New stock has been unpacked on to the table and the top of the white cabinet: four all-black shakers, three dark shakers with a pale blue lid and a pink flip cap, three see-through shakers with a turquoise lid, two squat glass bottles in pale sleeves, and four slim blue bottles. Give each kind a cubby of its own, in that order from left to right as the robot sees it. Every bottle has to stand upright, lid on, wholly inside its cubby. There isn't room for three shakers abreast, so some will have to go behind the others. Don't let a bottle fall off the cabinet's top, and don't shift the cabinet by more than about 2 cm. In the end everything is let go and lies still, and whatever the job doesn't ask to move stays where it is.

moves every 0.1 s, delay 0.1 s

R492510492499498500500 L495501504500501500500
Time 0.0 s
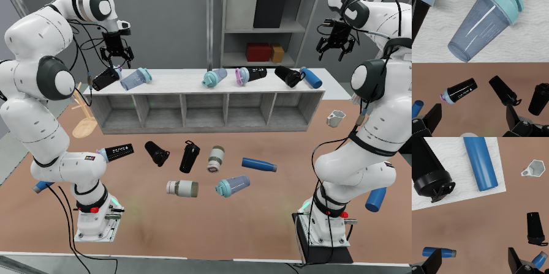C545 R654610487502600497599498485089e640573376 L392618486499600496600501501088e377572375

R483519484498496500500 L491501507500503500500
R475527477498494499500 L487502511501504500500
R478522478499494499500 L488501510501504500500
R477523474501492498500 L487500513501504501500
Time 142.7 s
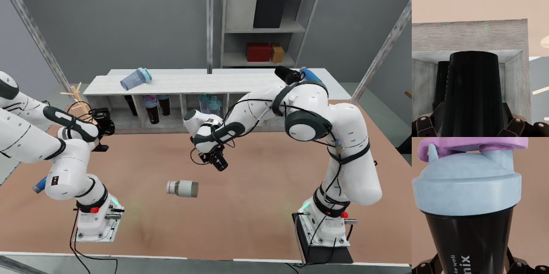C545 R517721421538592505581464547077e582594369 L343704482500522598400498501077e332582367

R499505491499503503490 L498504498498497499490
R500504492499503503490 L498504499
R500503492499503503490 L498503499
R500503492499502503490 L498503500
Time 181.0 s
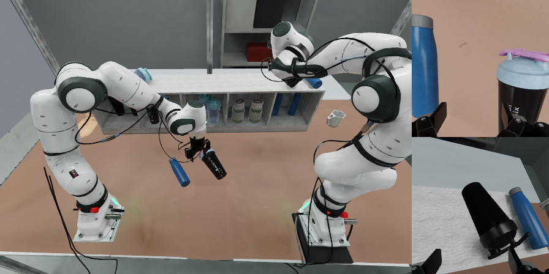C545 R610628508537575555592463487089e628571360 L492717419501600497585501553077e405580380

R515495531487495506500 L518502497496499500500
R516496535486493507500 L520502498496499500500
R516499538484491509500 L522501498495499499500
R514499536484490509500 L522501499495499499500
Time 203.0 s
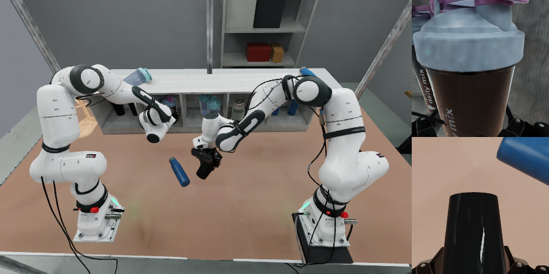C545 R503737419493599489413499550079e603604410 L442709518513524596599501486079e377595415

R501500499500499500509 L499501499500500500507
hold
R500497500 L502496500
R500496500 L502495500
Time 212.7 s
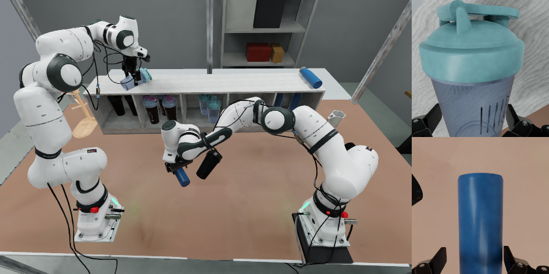C545 R463739413503600500415502447079e574633401 L388653514480598499574515434087e370582399

R491506500500503503500 L499501497503499502500
R491506500500503503500 L499501497503499502500
R493506499500502502500 L498501497502498502500
R495505499 L498501497
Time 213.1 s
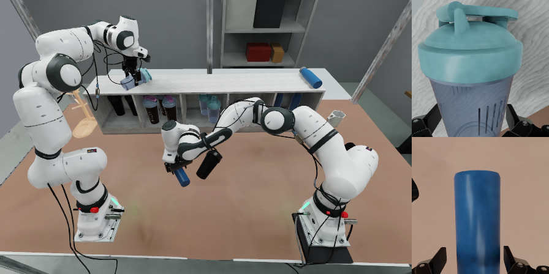C545 R462739414501600500414501448079e574633401 L388653514479598500574516434087e370582398

R497502499 L498500499
R498500500
L499500502
L499501502
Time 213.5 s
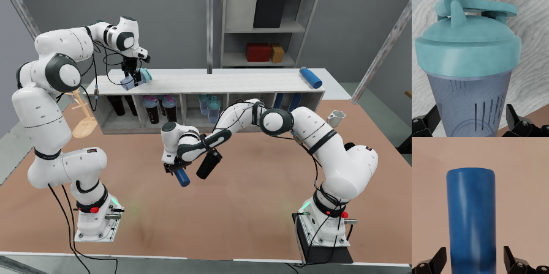C545 R461740413500600500414500449079e573635400 L388653513478598501574517435087e370581397

L499501502
L500501502
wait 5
R502500500500500500460 L501500502500501500460
R502500500500500500460 L501500502500501500460
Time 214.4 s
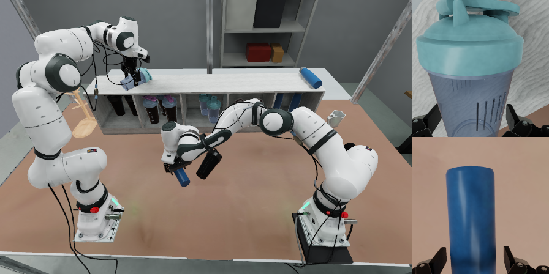C545 R460740413500600500414500449079e573635400 L388653513478598501574518436087e370581397

R502500500500500500460 L500500502500501500460
R502500500500500500460 L501500501500501500460
R502500500500500500460 L501500501500501500460
R502500500500500500460 L500500501500501500460
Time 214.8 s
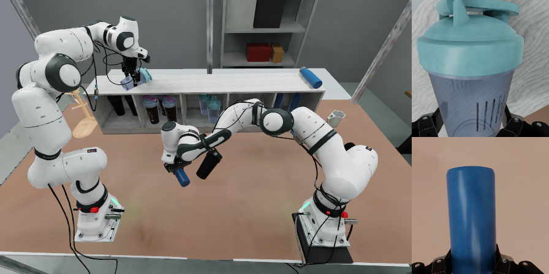C545 R460740414500600500414500449052e573635400 L388653513478598501574518436075e370581397

R502500500500500500460
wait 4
R502490500 L500494501
R502480500 L500487501
R502463500502501499490 L500476501
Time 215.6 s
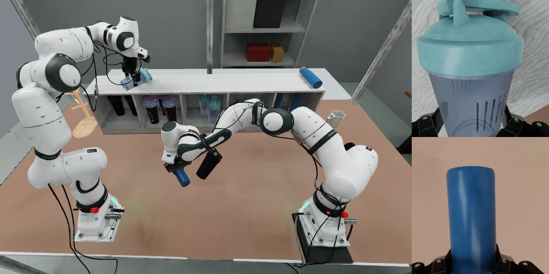C545 R461740414500600500414500449052e573634400 L388653513478598501574518435075e370581397

R502449499504502498490 L499466501
R511443498509504496490 L502464497501498500490
R520443498514506494490 L505467493503496500490
R523453498515506494490 L507474491503495500490
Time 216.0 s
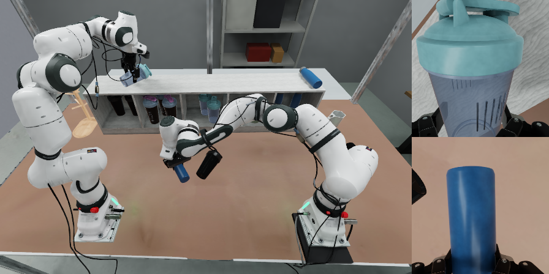C545 R461729415501600505413503452052e575627399 L388647515478598504574519436075e371581397

R530460501516506494490 L514482483505493500490
R536465505517506495490 L521488477507491499490
R540467509518506495490 L527493473509490499490
R545468513518506496490 L528498468510490499490
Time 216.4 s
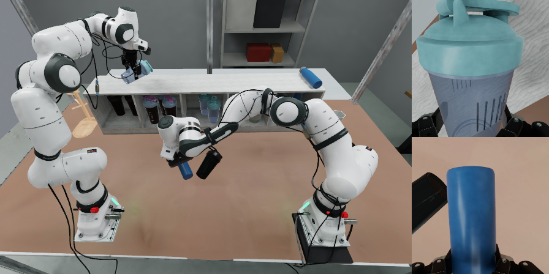C545 R469718415506598520410514459052e578615396 L393642514479597508576522439075e373579394

R547468515517507497490 L526501465510490499490
R549469516517507497490 L524502463510490499490
R539474513513505498490 L514502468508491500490
R538477514513504498490 L513503469508491500490
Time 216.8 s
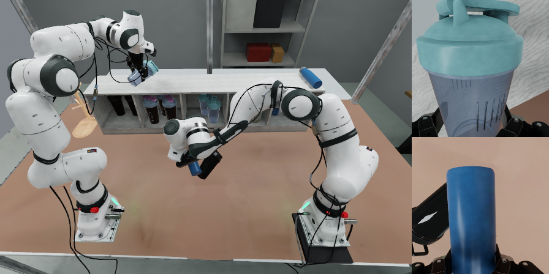C545 R482712418512593535408523468052e584604393 L403643509480597517580526445075e377575384

R538478515514504499490 L515504470508491499490
R541479517515505499490 L520506470509490498490
R532481513512504500490 L515504473508491499490
R532481514512504500490 L516504472508491499490
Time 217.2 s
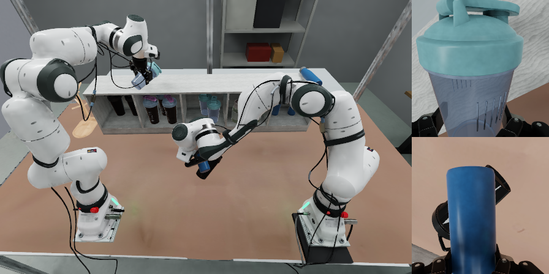C545 R494710423516588546407529476052e589597390 L409645503480595523582529451075e381572375

R533481516513504501490 L517504471509491498490
R536482519514504501490 L521505470510490498490
R528483515511503501490 L515504473509491498490
R529484516511502501490 L516505472509491499490
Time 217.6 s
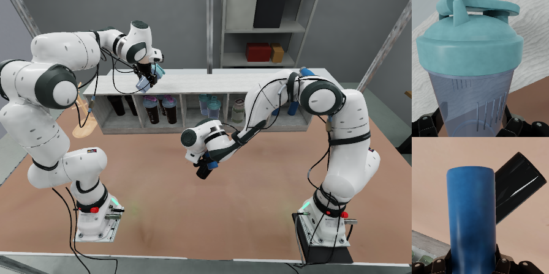C545 R506708428520581555407533485052e594591387 L416646499481594530585531457075e385571367

R529484517512502502490 L517506473510491498490
R532485520513503503490 L520507472511491498490
R524486515510502503490 L515506475509492498490
R524486516510502503490 L514506474509491498490
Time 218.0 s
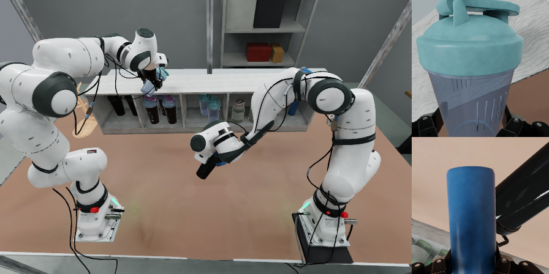C545 R518708433523574563407535493052e598587384 L423649494481591537587533464075e388571360

R525486517511502503490 L515506475510491497490
R529487520512502503490 L518507475512490497490
R522487516509501502490 L513506477510491498490
R523487517509501502490 L511507477510491498490
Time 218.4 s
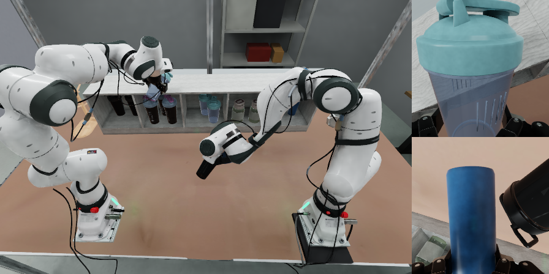C545 R529708439525567569406535500052e601584383 L431652489482588544590533470075e391572354

R523487518510501503490 L511507479511491498490
R527487521512502503490 L513508480512490498490
R520488516510501503490 L508506482510491499490
R522487517510501503490 L506506484511492500490
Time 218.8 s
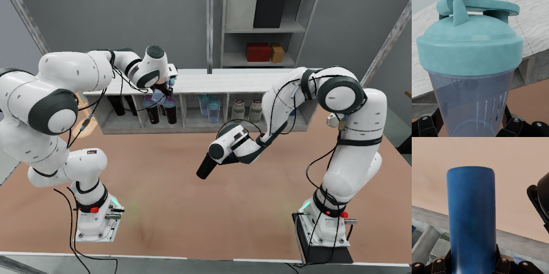C545 R540708444527561575406534506052e604582382 L438655484484585550592531477075e394573348

R523486519510501503490 L505506487513491501490
R527486522512502502490 L506507487514491500490
R520486518510501502490 L502506490512492501490
R522486519510501502490 L500506491512492501490
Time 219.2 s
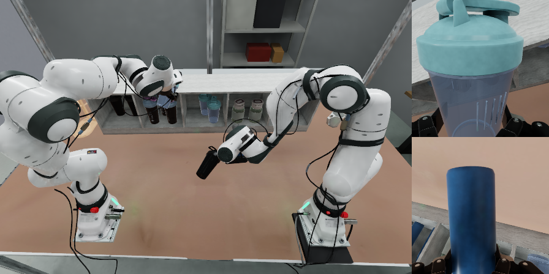C545 R551709450529554579406532512052e606581381 L445658480484582556594530483075e397574344

R523485520511502502490 L500506494513491501490
R528484523512502502490 L503508494514490500490
R520483520511502501490 L499506496512491501490
R522483520511501501490 L500507497513492501490
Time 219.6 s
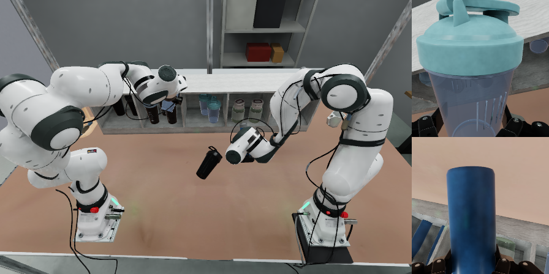C545 R561710455531548582406531517052e608581382 L451662477484578561595528489075e401576341

R523483521512501502490 L501508498514491501490
R527483523512501502490 L503510498515491500490
R520484520510501502490 L499508500513492501490
R522483521510501502490 L499509501514492501490
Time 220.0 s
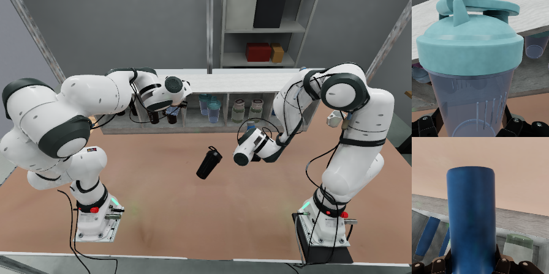C545 R572710460532541585407528522052e610581383 L456666474484573566596526495075e406578338

R523482522512501502490 L501511503515491501490
R527481524513502502490 L504514504517491500490
R520482520511501501490 L500511505515491501490
R521483521510501501490 L500512507516492502490
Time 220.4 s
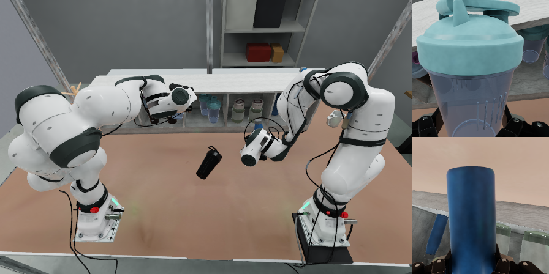C545 R584710465534534587407525527052e611581385 L462671472483568571597523501075e413583335

R522483522511501501490 L502513510516492501490
R528482525512501501490 L506516511517491500490
R521484522510501501490 L503512512515492501490e544546478
R522484522510501501490 L505512514516492501490e544551479
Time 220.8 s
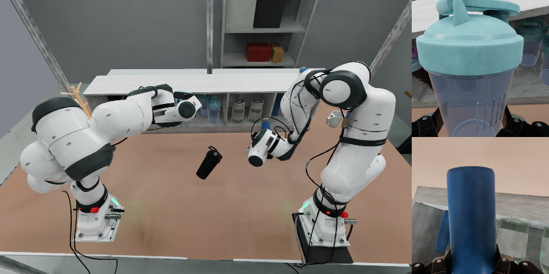C545 R595709469536528589407522530052e613581386 L466677471481562576598521506075e421590331

R523484523511501502490 L507513516516492500490
R527483525512501502490 L510517516517492498490
R521485522510500501490 L507514516514493499490
R522485522510500501490 L506516518514493499490
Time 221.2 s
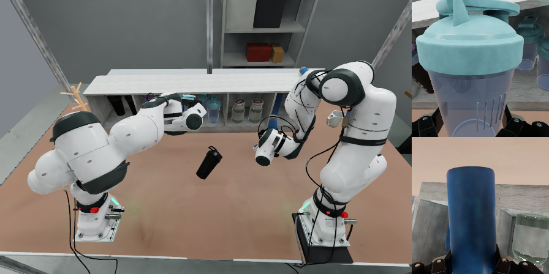C545 R606708474537522590408518534052e615581388 L472683471480555581597519511075e430599327

R524485523511500501490e500503506 L507517519514493498490
R529484525512501501490e501504508 L510520520515493497490
R521485522510501500490 L507517519513494497490
R520484522510500500490 L507518520514495498490
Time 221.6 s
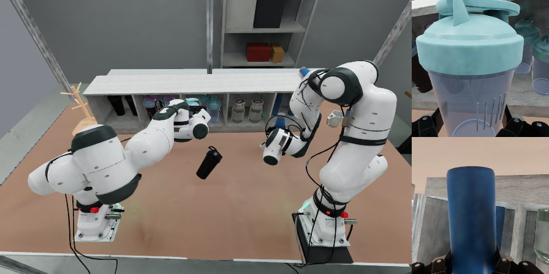C545 R618706478539516591408514537052e618581390 L477689473478549584597516516075e437609326

R520483523510499500490 L508520521514495497490
R527482525511499501490 L509523522514495497490
R523484523510500500490 L506519521512495497490
R526483523510500500490 L506520523512496497490
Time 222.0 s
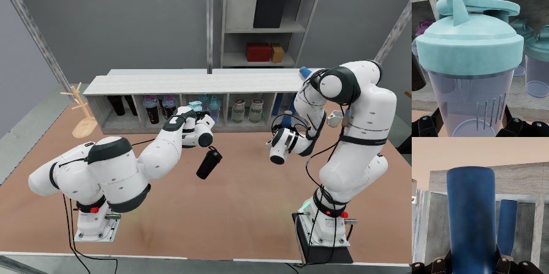C545 R627704481539511591408511538052e620581392 L482695474478543588598512518075e442619325

R526482524510499501490 L506521524513496497490
R528481526510499501490 L507522525513496497490
R524481524509500500490 L505520523512496497490
R520481523508499500490 L502517523511497497490
